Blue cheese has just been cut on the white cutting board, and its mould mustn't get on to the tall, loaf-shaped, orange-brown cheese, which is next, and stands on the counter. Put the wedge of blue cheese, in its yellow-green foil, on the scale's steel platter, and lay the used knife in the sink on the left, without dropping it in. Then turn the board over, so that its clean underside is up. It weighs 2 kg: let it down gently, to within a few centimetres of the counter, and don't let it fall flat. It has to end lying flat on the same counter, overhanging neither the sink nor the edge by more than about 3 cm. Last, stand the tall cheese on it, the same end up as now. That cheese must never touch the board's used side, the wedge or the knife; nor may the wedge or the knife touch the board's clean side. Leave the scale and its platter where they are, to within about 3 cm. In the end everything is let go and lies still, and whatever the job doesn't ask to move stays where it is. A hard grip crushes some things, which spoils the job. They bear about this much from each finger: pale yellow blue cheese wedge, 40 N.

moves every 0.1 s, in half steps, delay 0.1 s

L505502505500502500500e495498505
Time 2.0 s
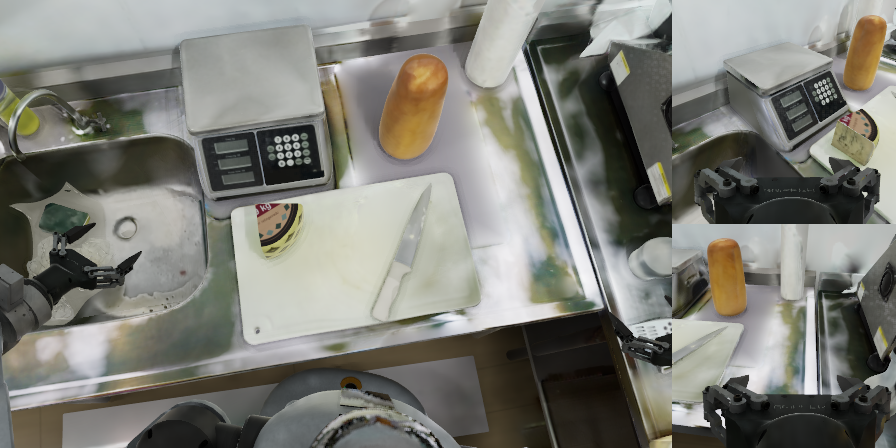C572 R630731297478557579596499527102e612698155 L405731326541558571586501450102e389701186

L520506516499510502500e480494521
L542512529499520504500e462488546
L561520541497528505500e448482568
L579530547496534507500e439474589
L594536547494540510500e437468608
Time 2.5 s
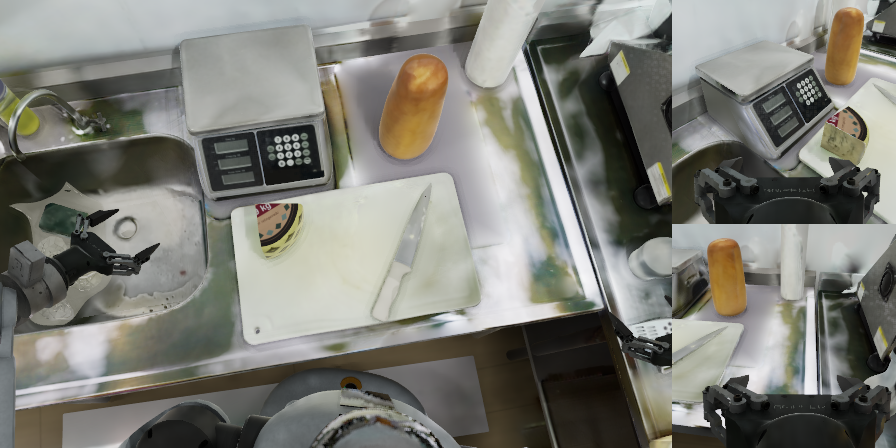C572 R630731297478557579596499527102e612698155 L416734333550560563577503436102e381699198

L605542543493544512500e442466625
L611548535493548512500e450462635
L613554524493548512500e462460643
L609560515493546514500e477460643
L602560504493546514500e490460640
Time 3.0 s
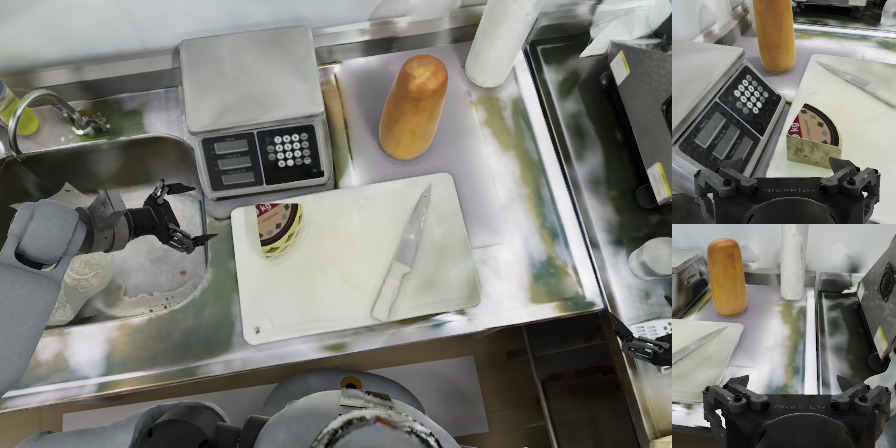C572 R630731297478557579596499527102e612698155 L444746342563569535544505410102e369689230

L592556496493542514500e501462633
L576552492493536514500e512468617
L562542491495532512500e515476597
L543532492496524509500e515482570
L521520495499512506500e509486539
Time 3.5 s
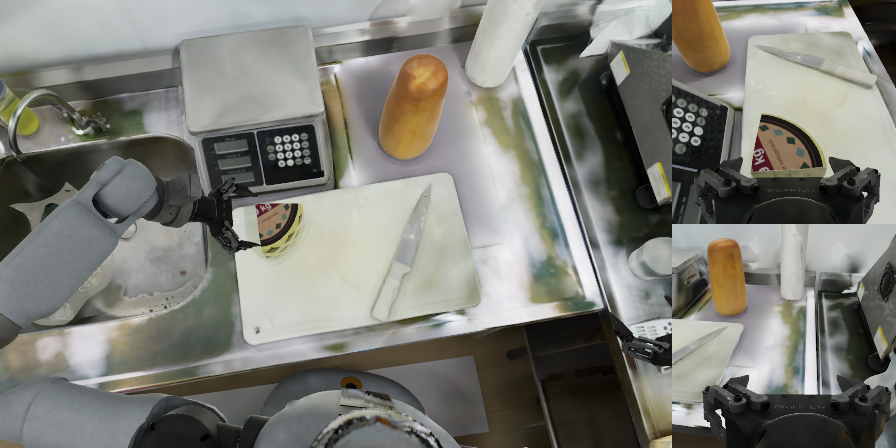C572 R630731297478557579596499527102e612698155 L466758341563578509510503401102e369681260

L506508499e503494514
hold
hold
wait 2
L504504501
L506506501
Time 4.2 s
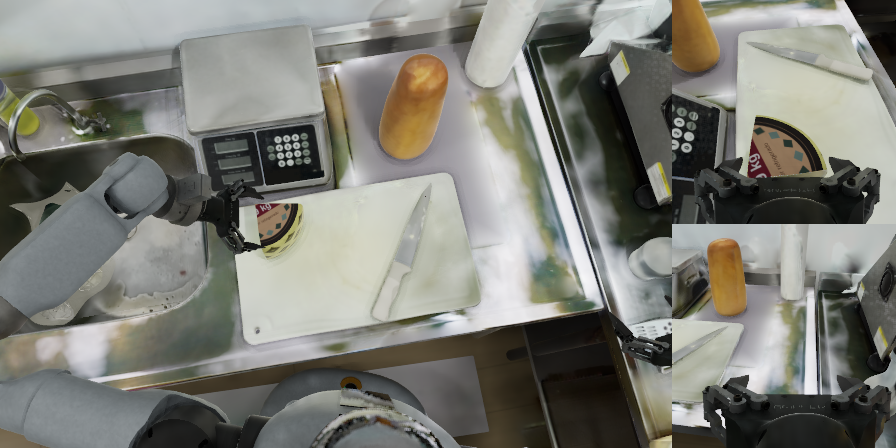C572 R630731297478557579596499527102e612698155 L467760340561579506507503400102e370680264

L507508496
L507508496
L507508496
L506508499498498500500
L506508499
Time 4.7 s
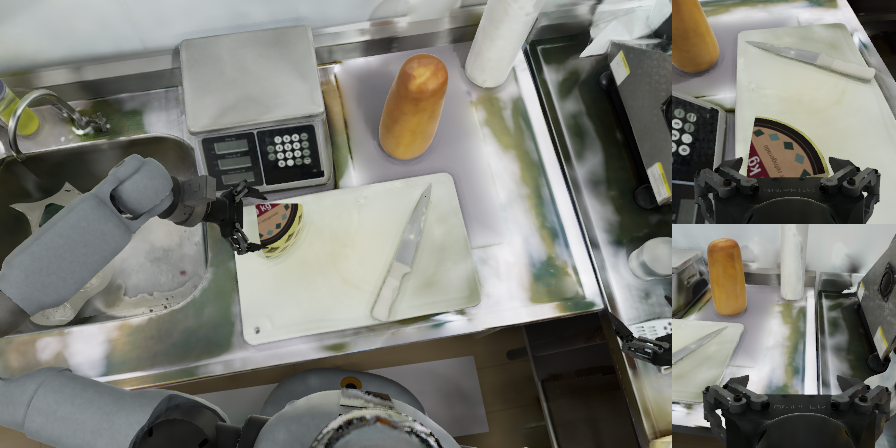C572 R630731297478557579596499527102e612698155 L469762341561579507507503400102e371679265

L506508499
L505508497
L505508497
L508508498
L508508498500498498500
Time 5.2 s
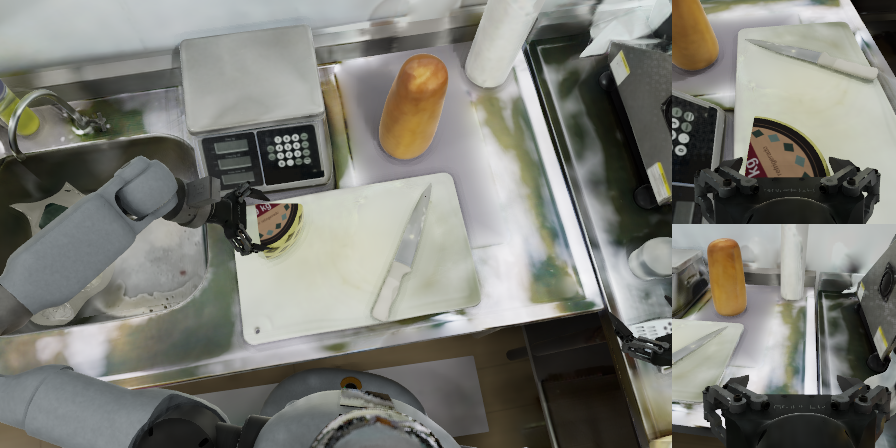C572 R630731297478557579596499527102e612698155 L470764341561579507507503400102e371679267

L503506497
L499504496
hold
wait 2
L504508499
L510514500
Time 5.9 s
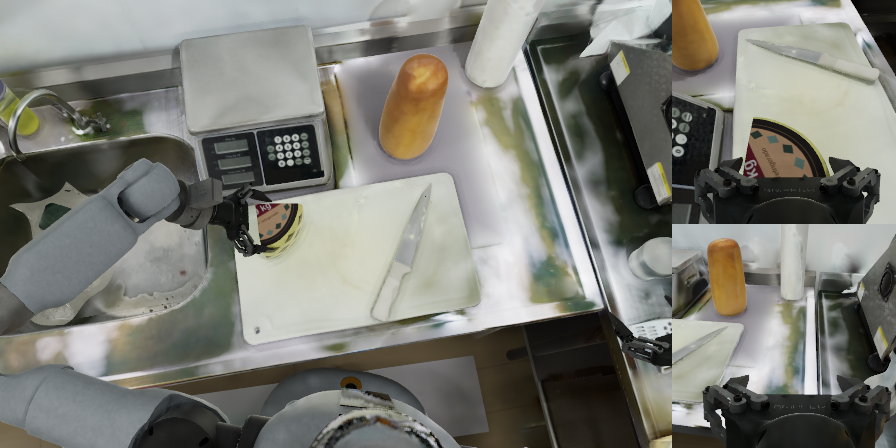C572 R630731297478557579596499527102e612698155 L471765341561579508508503400102e371679267

L512516499
L511514502
L509512502
L508510500
L508510500
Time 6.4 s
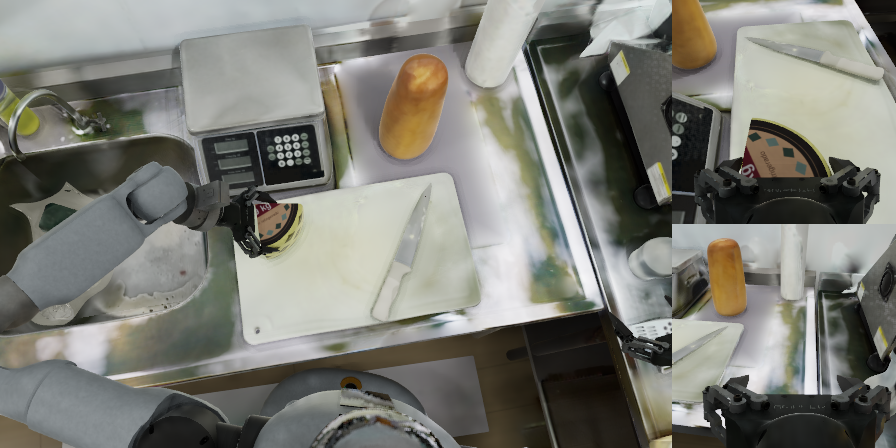C572 R630731297478557579596499527102e612698155 L473768341561579508508503400102e372679270

L508510500
L506508501
L504508501
L506508501
L506508501
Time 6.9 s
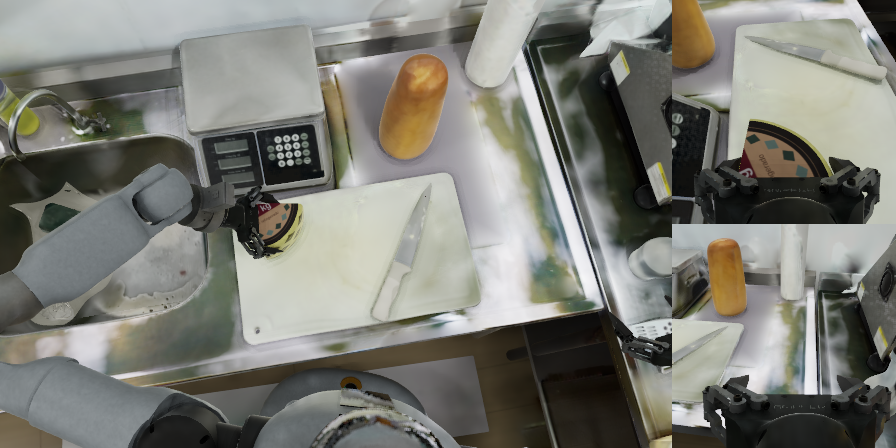C572 R630731297478557579596499527102e612698155 L475770341561579508508503400102e373679272

L506508501
L504508501
L504508501
L506508501
L506508501
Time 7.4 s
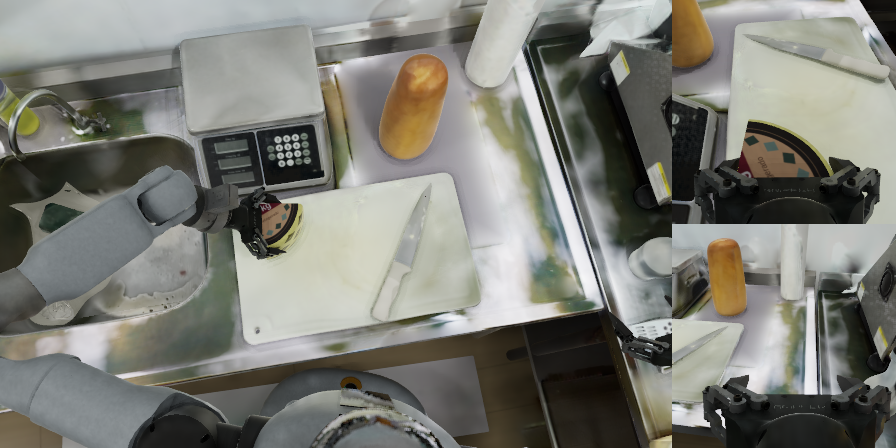C572 R630731297478557579596499527102e612698155 L476772341561579508508503400102e374679273

L506508501
L504504501
L502502500500500500460
L500500500500498500460
L498502500500498502460
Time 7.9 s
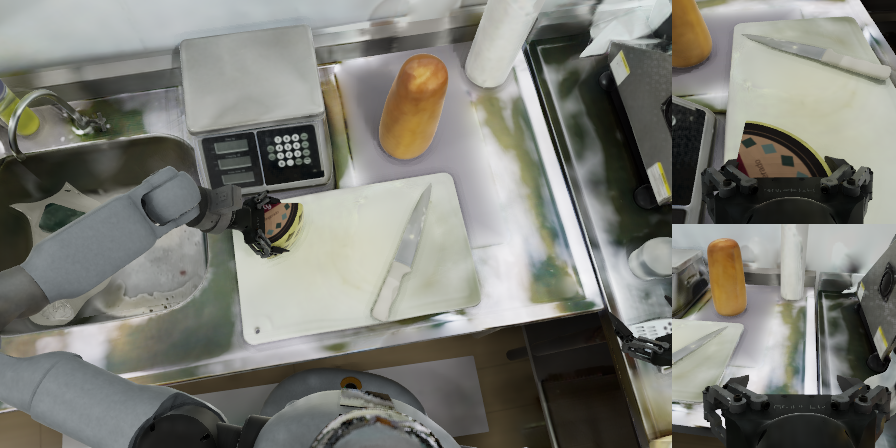C572 R630731297478557579596499527102e612698155 L478773341562578507508503400093e374679274

L498502500500500502460
L498502500500500500460
hold
hold
hold
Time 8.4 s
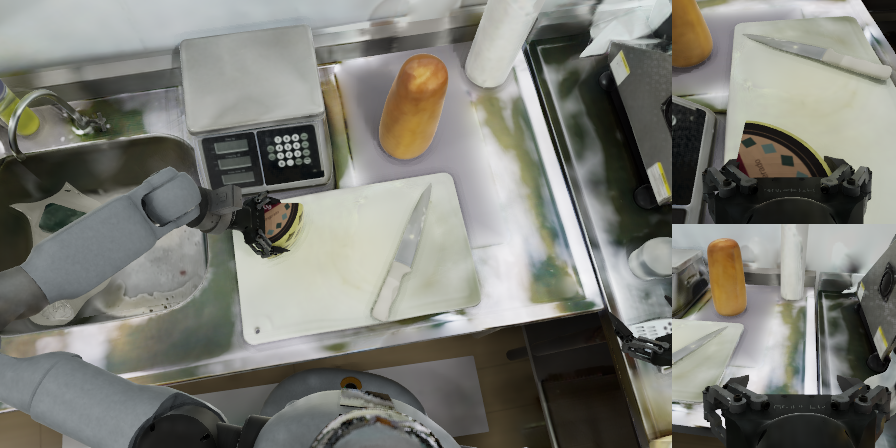C572 R630731297478557579596499527102e612698155 L478773341561578508509503400092e374679274

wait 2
L500488500
L500476500
L502466500
L509458504
L510454506
L509456504
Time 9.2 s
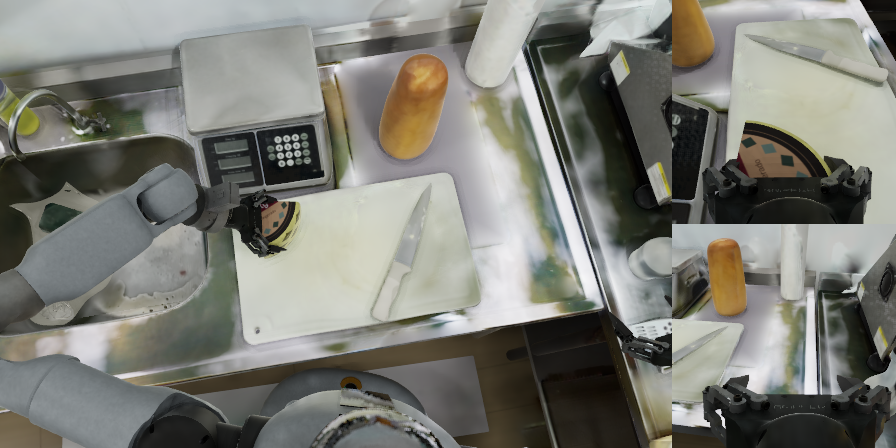C572 R630731297478557579596499527102e612698155 L476769341560579507510502400092e373678272

L511456503
L511460502
L511472502
L509482502
L509486502
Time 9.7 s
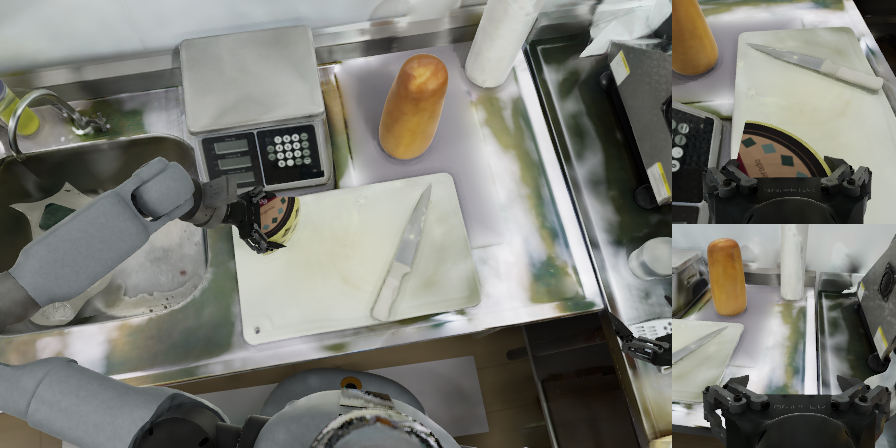C572 R630731297478557579596499527102e612698155 L476764341560579508510502400092e373678271

L509486502
L509486502
L509486502
L507490502
L504494501
L502496500
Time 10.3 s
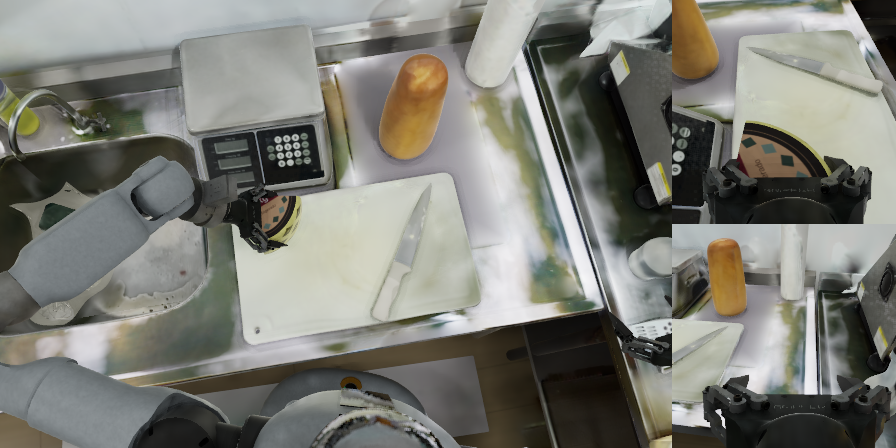C572 R630731297478557579596499527102e612698155 L477763341561579508509503400092e373678271

hold
hold
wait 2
L502490516498498500490e505494511
L505466554496492499490e517474537
L502434604496484499490e531442560
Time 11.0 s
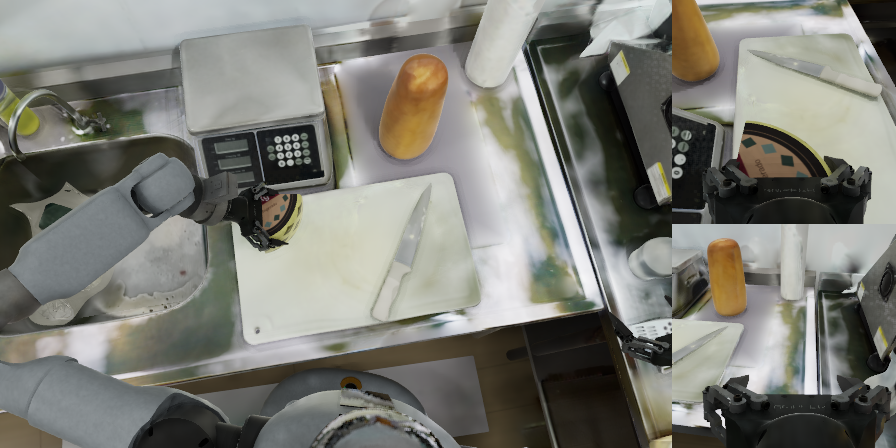C572 R630731297478557579596499527102e612698155 L478760343562578507510501401092e374676273

L489402641497476503490e542414564
L474376650501470504490e548398552
L469372635505472503490e544402529
L471410591505480503490e530434513
L479464540503490503490e513472503
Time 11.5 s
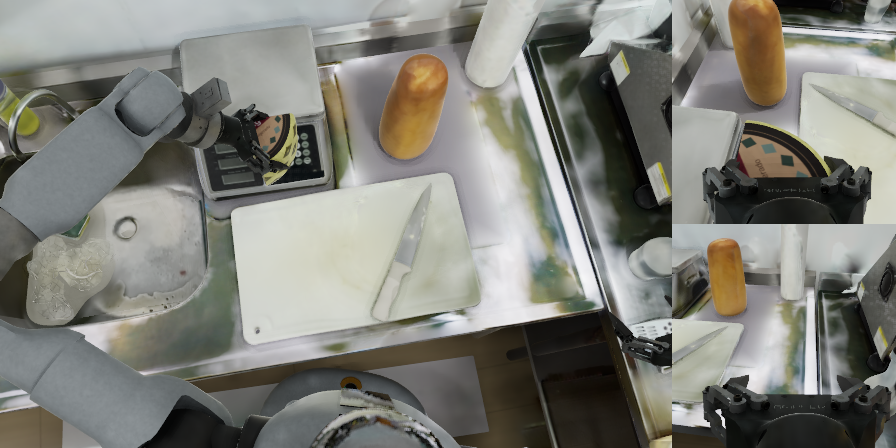C572 R630731297478557579596499527102e612698155 L477733373560578518529500404091e383657285

L488500509
L496506501
hold
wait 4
L498500509498496499490e505496505
L500502527498490499490e516484515
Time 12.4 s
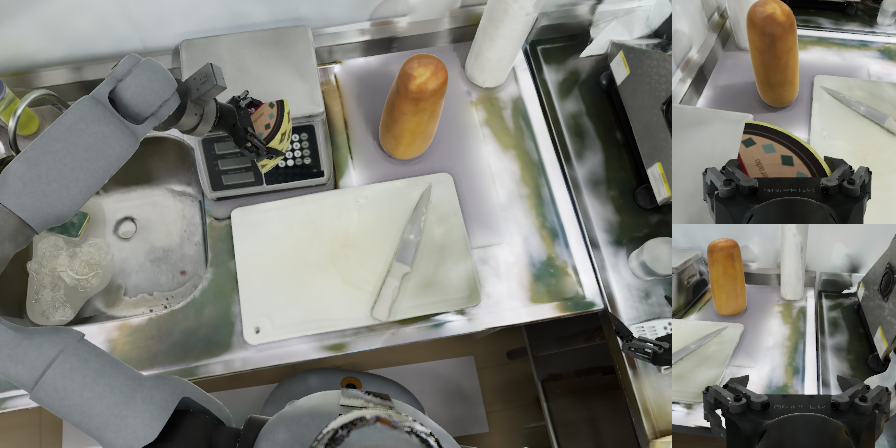C572 R630731297478557579596499527102e612698155 L475730376558579520532501405091e386652286

L499502554496482499490e533468527
L494500580496474499490e548456536
L484494603500468502490e558450537
L471490612503464503490e564448536
L467480611505464505490e565450532
